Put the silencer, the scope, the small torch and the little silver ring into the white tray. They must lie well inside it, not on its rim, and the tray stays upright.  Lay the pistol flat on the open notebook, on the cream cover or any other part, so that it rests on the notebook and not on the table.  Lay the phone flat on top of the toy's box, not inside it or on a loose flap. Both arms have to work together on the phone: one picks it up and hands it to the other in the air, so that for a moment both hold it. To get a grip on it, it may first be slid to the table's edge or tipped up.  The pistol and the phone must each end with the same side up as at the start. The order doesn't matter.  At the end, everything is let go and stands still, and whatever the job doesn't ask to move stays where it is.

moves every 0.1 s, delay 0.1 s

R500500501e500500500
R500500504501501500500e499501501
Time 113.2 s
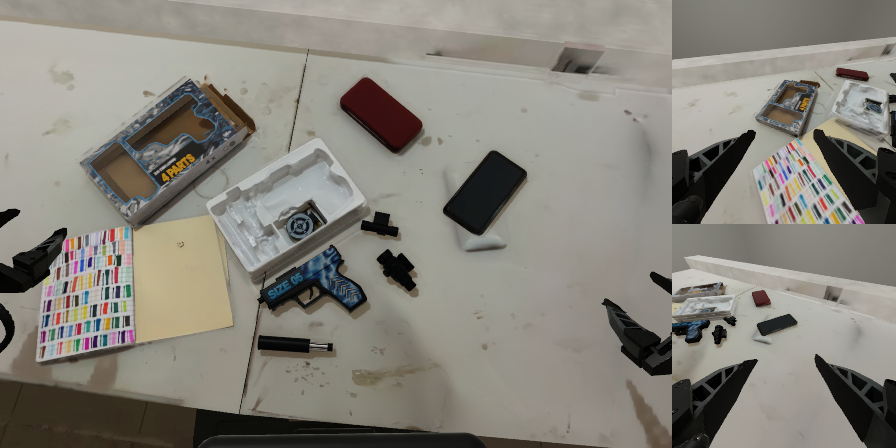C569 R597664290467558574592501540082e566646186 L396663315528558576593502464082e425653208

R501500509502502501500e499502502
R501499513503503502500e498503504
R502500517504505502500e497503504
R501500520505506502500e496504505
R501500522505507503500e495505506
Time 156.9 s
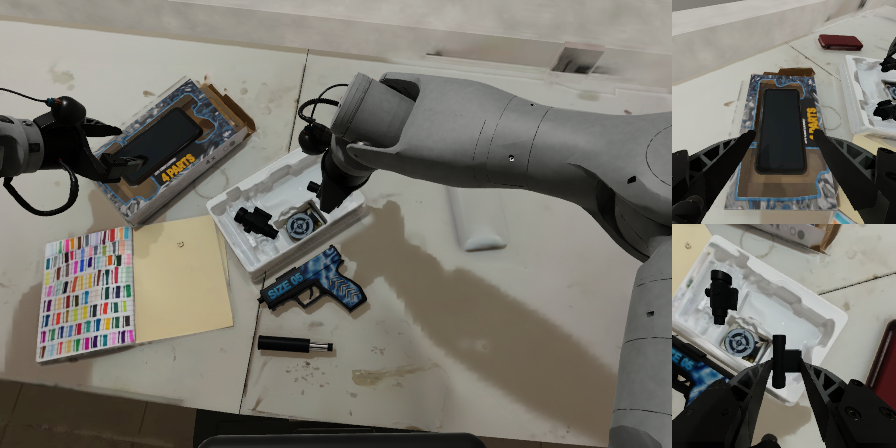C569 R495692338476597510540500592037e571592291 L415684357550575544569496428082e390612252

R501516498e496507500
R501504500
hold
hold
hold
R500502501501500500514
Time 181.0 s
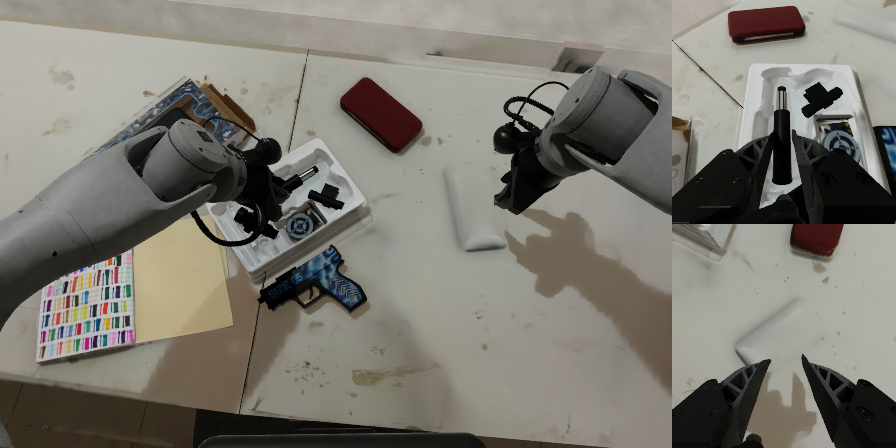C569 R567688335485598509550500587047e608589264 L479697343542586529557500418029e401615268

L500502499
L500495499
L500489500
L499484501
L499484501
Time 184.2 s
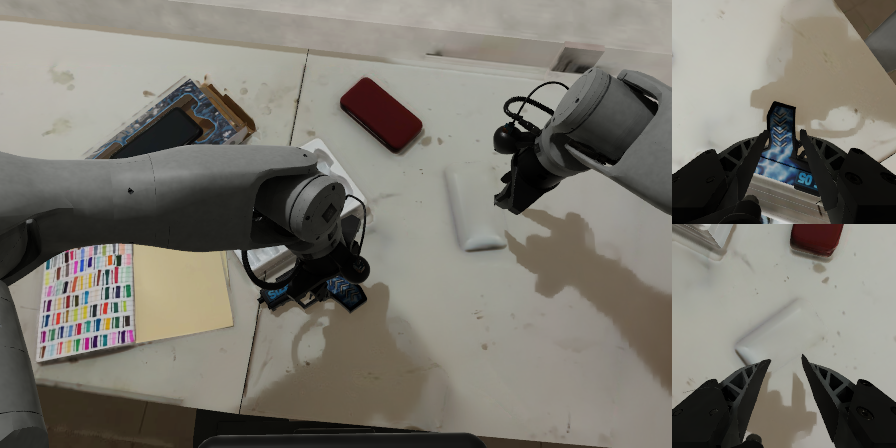C569 R567688335485598509550500587047e608589264 L503694298521596484438500422054e420597288

L504500501500504501500
L503503501
L500506501
L499507499
L500507499
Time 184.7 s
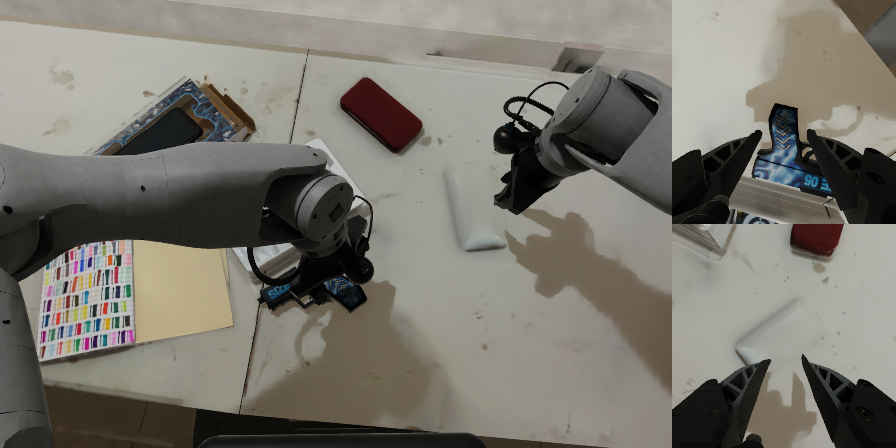C569 R567688335485598509550500587047e608589264 L504695298519597483434500425065e422597289

L500506499
L500506500
L500506500
L500506499
L500505499
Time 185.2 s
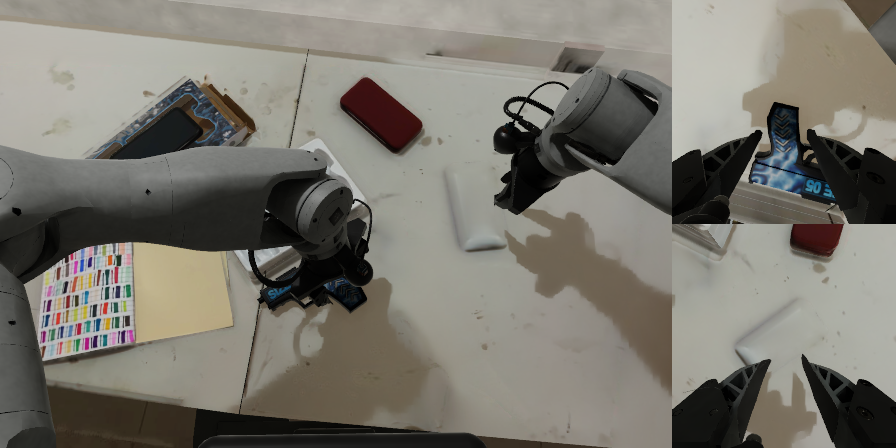C569 R567688335485598509550500587047e608589264 L504698298519597483434500425065e423599289

L500505500
L500506500
L500506499
L500506499
L501506500
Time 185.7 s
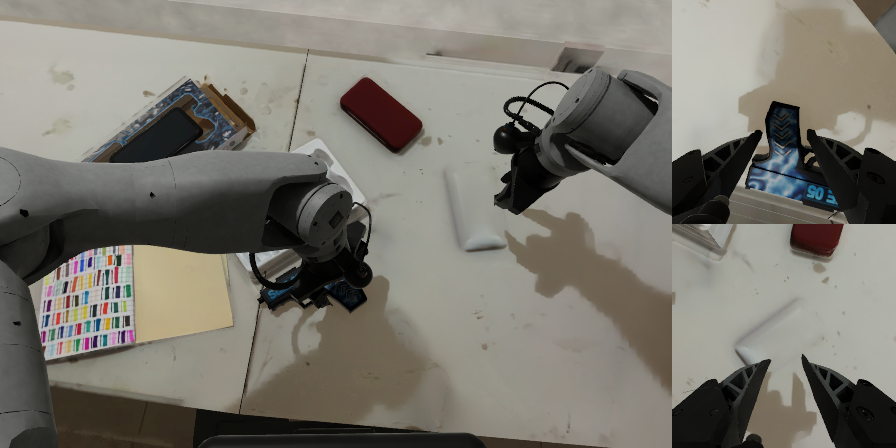C569 R567688335485598509550500587047e608589264 L504700298519597483434500425065e423600289

L500504500
hold
hold
hold
L500501499500500500460
L500501500500500500460
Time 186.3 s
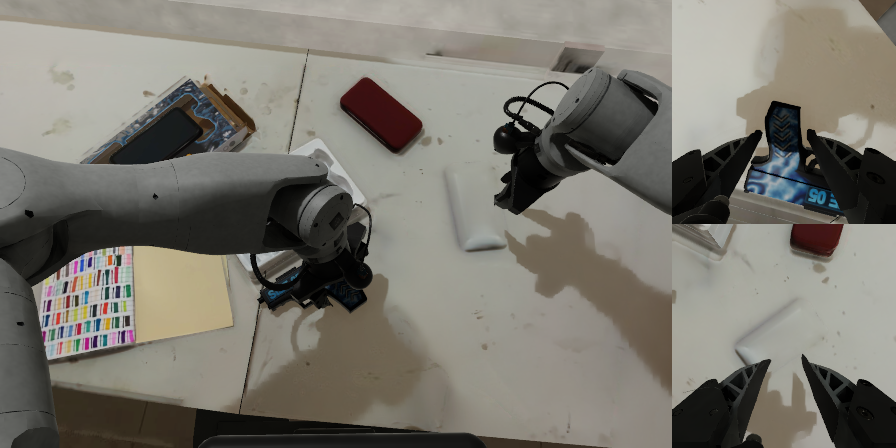C569 R567688335485598509550500587047e608589264 L504701298519597483434500425051e424600289

L500500500500500500475
L500500500500500500482
L500500500500500500482
L500500500500500500482
L500494500
L500488500
L500484500
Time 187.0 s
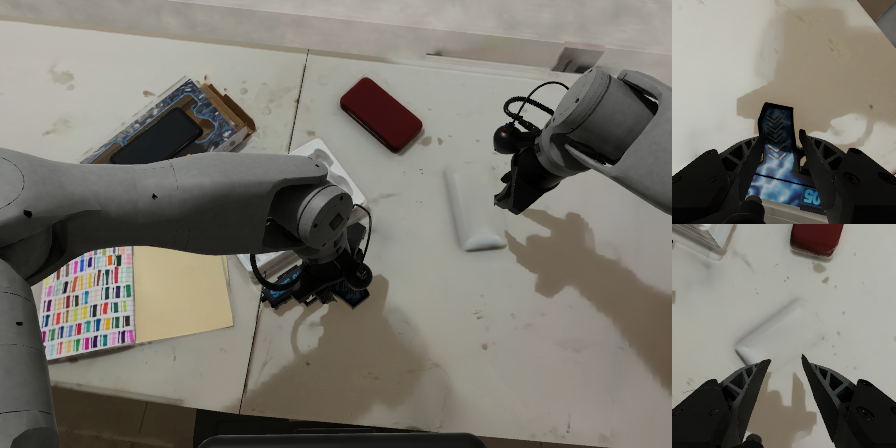C569 R567688335485598509550500587047e608589264 L504700298519597483434500425044e424600289

L500484501
L501484501
L501488501
L500488501
L500485500
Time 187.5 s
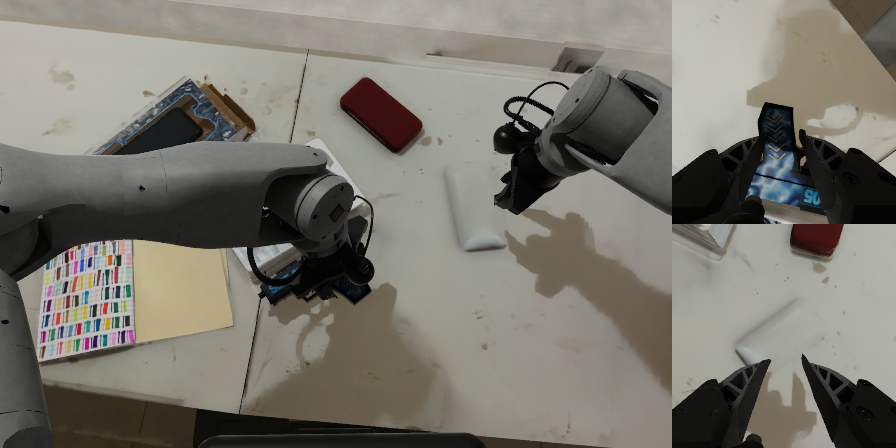C569 R567688335485598509550500587047e608589264 L504693298519597483434500425044e422596289

L501483501
L500483501
L500484501
L500488501
L500494501
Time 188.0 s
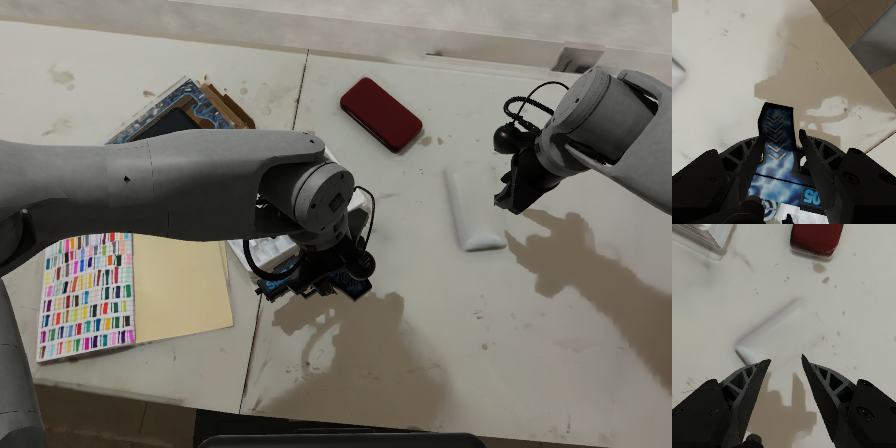C569 R567688335485598509550500587047e608589264 L504686298519597483434500425044e420592288

L500498500
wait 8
L492500504500497500490e495497498
L471502515500487501490e482489491
L444504529501475503490e466480481
L419502538502465504490e455474470
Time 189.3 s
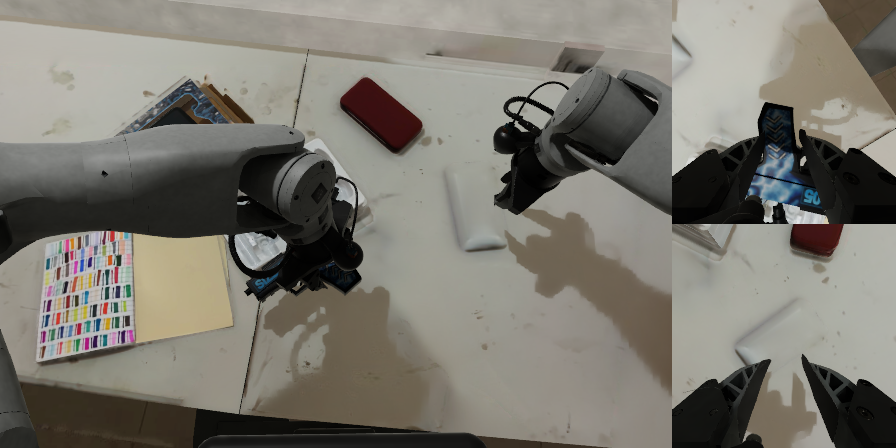C569 R567688335485598509550500587047e608589264 L496686301521597485445499417044e415589285

L405499537502458502490e449473458
L400497530502454501490e449476449
L405497519502454500490e455484445
L420498507502459498490e464491447
L440500499501468497490e474497456
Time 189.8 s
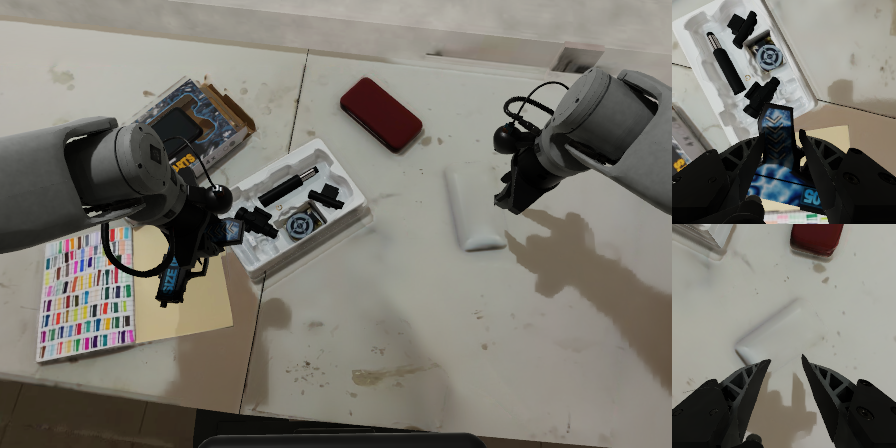C569 R567688335485598509550500587047e608589264 L447686316523597506526500403044e391579264

L465500497500481498490e485500472
L487500499500493500490e495501489
L497500501
hold
hold
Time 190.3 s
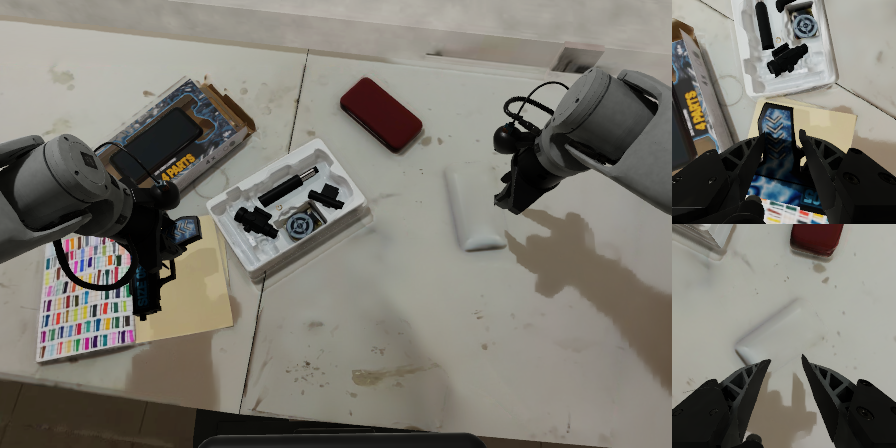C569 R567688335485598509550500587047e608589264 L438686315523597510541500409044e386579254

hold
L499514500e502505505
L499538501e507513517
L500546497e509516520
L500528493e505510511
L500508496
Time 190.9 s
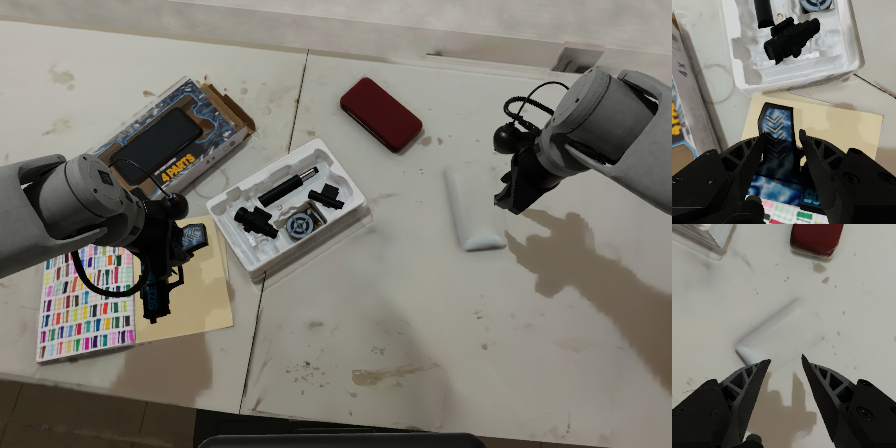C569 R567688335485598509550500587047e608589264 L438698316523597511541500409044e388582259

hold
hold
hold
L501502500500500500520
L501503500500500500520
L500503500500500500514
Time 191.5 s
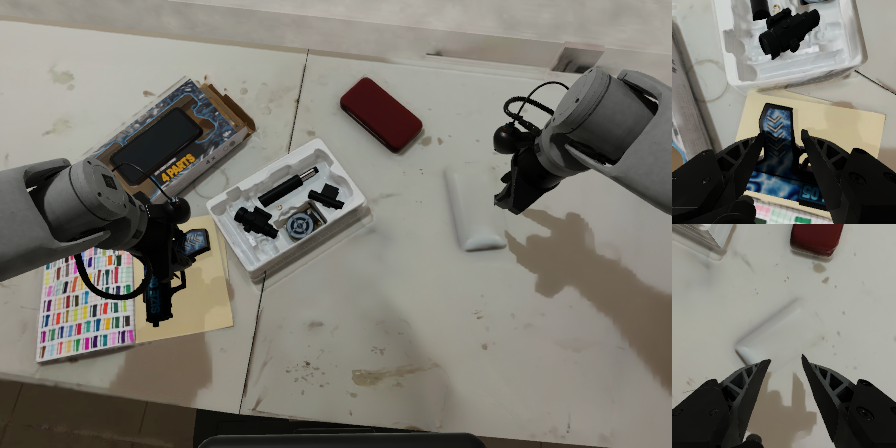C569 R567688335485598509550500587047e608589264 L438699315523597510541500409056e388583260

hold
L499495500
L500488500
L500485500
L500485500
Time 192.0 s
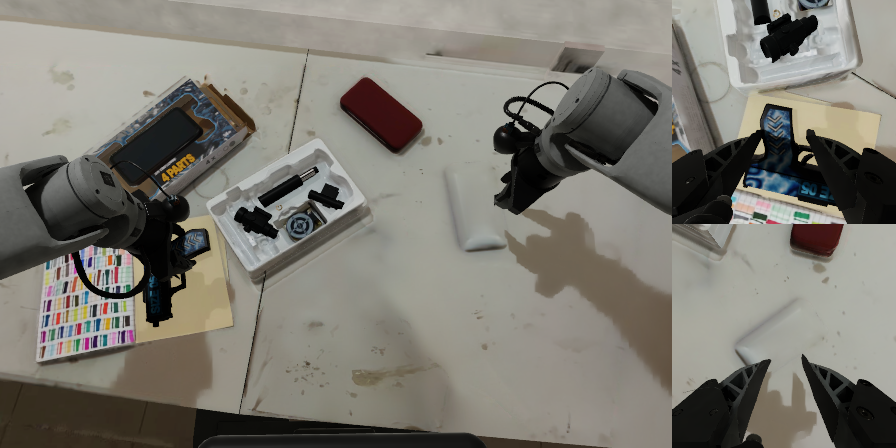C569 R567688335485598509550500587047e608589264 L438697315523597510541500409063e388582259

L499485500
L499485500
L500485500
L500485500
L500491500
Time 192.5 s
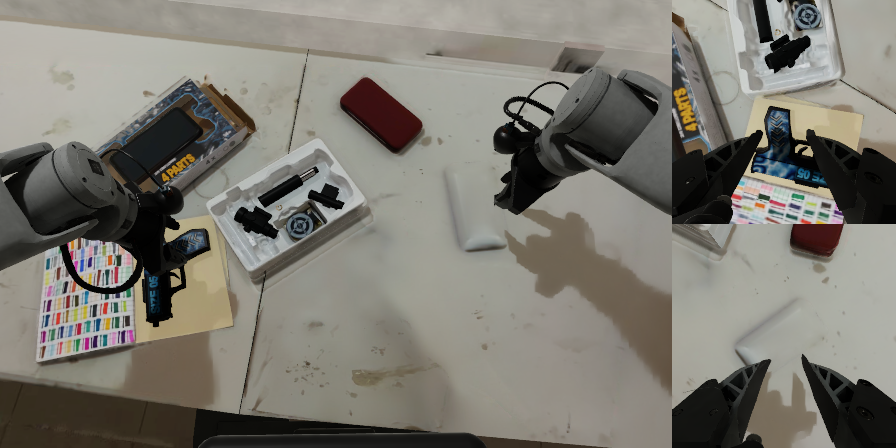C569 R567688335485598509550500587047e608589264 L438689315523597510541500409063e386580255

L499497500
hold
hold
hold
hold
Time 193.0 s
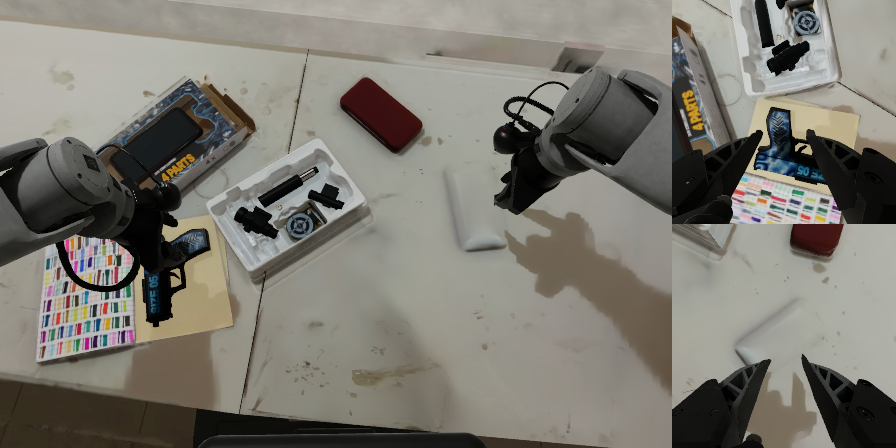C569 R567688335485598509550500587047e608589264 L438688316523597511541500409063e386580254

hold
hold
hold
hold
hold
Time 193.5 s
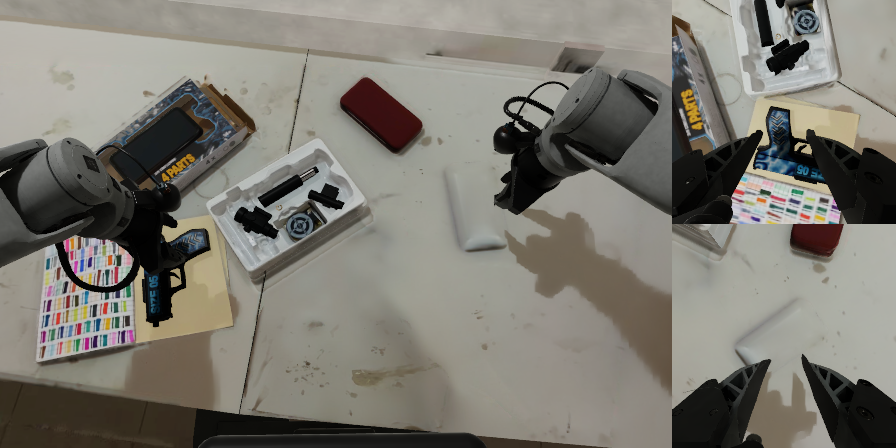C569 R567688335485598509550500587047e608589264 L438688315523597510541500409063e386580254

hold
hold
hold
hold
hold
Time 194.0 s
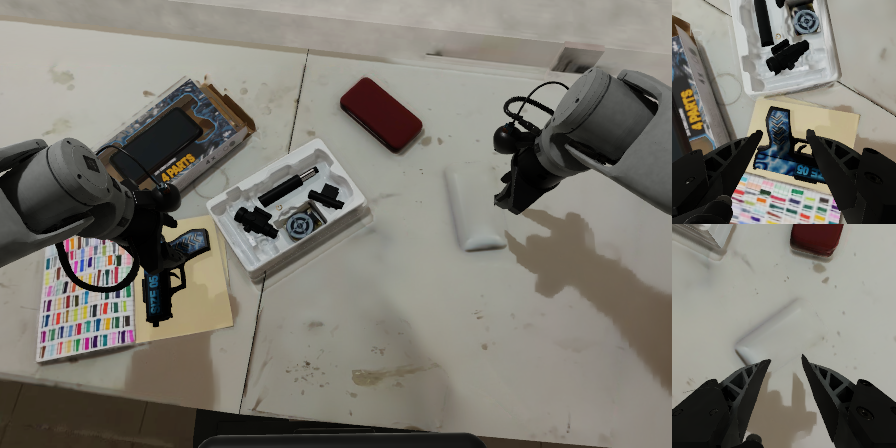C569 R567688335485598509550500587047e608589264 L438688315523597510541500409063e386580254

done
